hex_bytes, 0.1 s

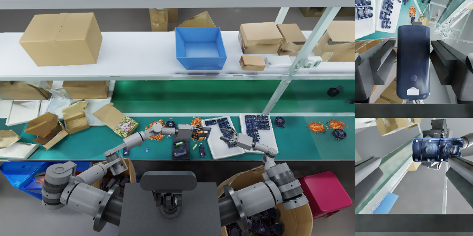R 286 1169 633, -93 -9 36, -32 -30 -90, 73. L 187 1160 637, 97 22 9, 19 -95 26, 42. Camera 1439, -1 84 54, 100 1 0

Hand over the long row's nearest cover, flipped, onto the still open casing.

8008008008008008000157F07B380883080887A7E8
